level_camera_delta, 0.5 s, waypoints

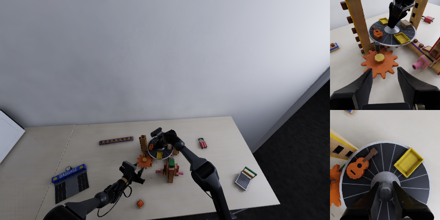R -11 866 497, -24 93 28, 76 0 65, 20. L -137 853 332, 42 51 76, 88 -2 -47, 44. Camera 971, 2 72 69, 100 -2 0

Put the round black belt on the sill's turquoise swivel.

R497505497499501499487 L500500500500500500501
